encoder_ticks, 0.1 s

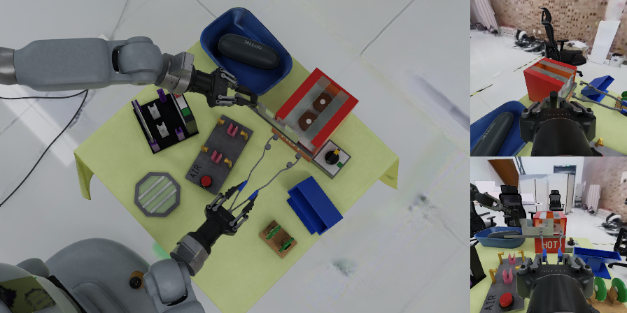R joints -34 48 -52 110 55 5 62, 533 -97 119, 95 8 -30, 8 -100 0, 43. L joints 0 -46 54 -76 -68 20 16, 687 46 181, 54 -66 -53, -77 -63 0, 19. Camera 361 -228 1448, 15 16 -98, 72 -69 0
1663,2595,1459,3300,2671,2100,2757,43,2042,1522,2661,1180,1270,2271,2229,19

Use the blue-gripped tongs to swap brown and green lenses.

1662,2597,1460,3300,2671,2101,2757,39,2042,1544,2662,1180,1274,2265,2246,13
